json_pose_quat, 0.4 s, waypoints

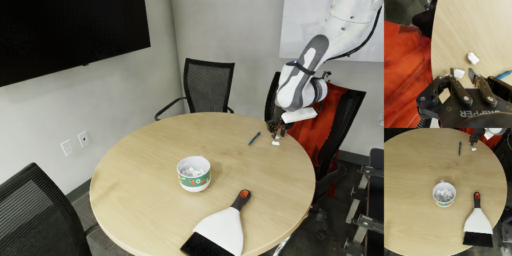R 522 -336 27, 11 -9 -99, 65 76 1, 41. Camera 311 581 587, 53 -69 -48, -82 -57 -10
{"arm": {"position": [0.522, -0.336, 0.027], "rotation": [0.069, 0.348, 0.935, -0.022], "gripper": 0.041}}

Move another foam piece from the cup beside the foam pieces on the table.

{"arm": {"position": [0.528, -0.320, 0.078], "rotation": [0.066, 0.363, 0.929, -0.026], "gripper": 0.027}}
